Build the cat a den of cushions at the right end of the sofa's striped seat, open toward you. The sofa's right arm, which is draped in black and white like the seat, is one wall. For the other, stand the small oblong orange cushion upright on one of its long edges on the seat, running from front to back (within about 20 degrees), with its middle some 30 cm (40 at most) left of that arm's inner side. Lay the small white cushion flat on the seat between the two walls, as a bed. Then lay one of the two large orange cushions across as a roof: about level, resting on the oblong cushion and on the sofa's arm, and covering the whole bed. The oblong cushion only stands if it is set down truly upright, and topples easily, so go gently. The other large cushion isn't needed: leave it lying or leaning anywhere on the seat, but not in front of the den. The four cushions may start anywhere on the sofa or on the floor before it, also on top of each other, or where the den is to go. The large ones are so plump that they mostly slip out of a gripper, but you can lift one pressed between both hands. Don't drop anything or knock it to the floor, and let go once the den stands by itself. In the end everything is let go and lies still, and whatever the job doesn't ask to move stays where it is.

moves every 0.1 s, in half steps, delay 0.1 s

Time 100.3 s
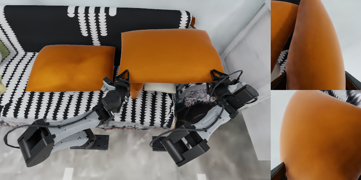C563 R598647349485520597512598482068 L492650350528502596499400502063

R473548492498488514490 L485552508481482509490
R475540494498488514490 L483550509481482507490
R473536494498490512490 L481550511481482505490
R473530494497490510490 L481550511480482503490
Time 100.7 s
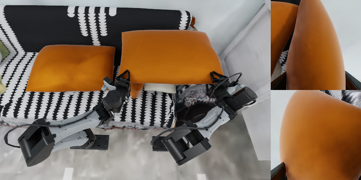C563 R598650348485519597510598482068 L493650350528502596501400502063

R473528494497490510490 L483550509480482503490
R473526494497490510490 L485550508480482503490
R473526494497490510490 L483550509480482503490
R475522494497490508490 L481550507482484501490
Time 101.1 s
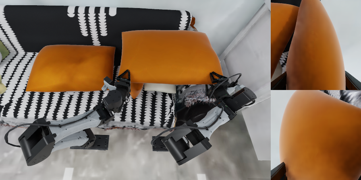C563 R598651348485519597509598482068 L493650350526503597502400502063

R475518496497490507490 L485550506482488501490
R475512496499490506490 L487550506482488501490
R477512497499490506490 L487550506482490501490
R479508497499492504490 L488546504482490499490
